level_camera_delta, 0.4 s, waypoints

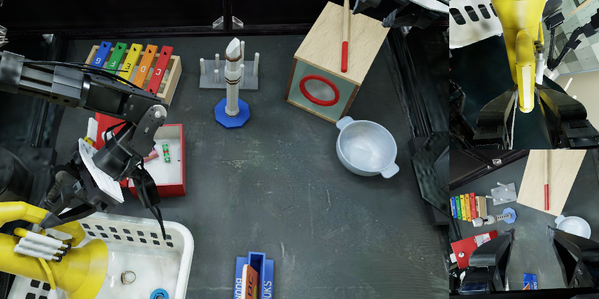R 222 439 449, -25 87 42, 92 35 -17, 45. L -262 547 169, -69 31 -66, 49 -48 -73, 21. Camera 770, 0 89 45, 100 1 0

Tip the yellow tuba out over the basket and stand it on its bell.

R500500500500500500501 L511496498502501510479
